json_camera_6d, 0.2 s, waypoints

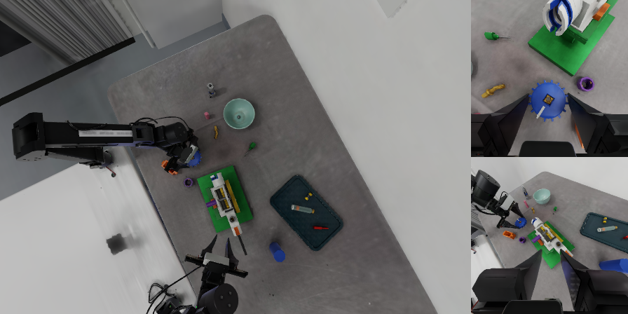R -41 246 690, 13 -62 77, 94 32 10, 33. L -164 2 889, 44 35 82, -52 85 -8, 71. Camera 936, 0 -11 -99
{"right": {"position": [-0.041, 0.246, 0.690], "rotation": [0.312, -0.713, -0.628, 0.941, 0.324, 0.099], "gripper": 0.033}, "left": {"position": [-0.164, 0.002, 0.889], "rotation": [0.731, 0.391, -0.559, -0.519, 0.850, -0.083], "gripper": 0.071}}

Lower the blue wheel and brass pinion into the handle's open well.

{"right": {"position": [-0.056, 0.225, 0.694], "rotation": [0.303, -0.756, -0.580, 0.953, 0.224, 0.204], "gripper": 0.032}, "left": {"position": [-0.169, 0.008, 0.871], "rotation": [0.635, 0.467, -0.615, -0.584, 0.811, 0.012], "gripper": 0.029}}
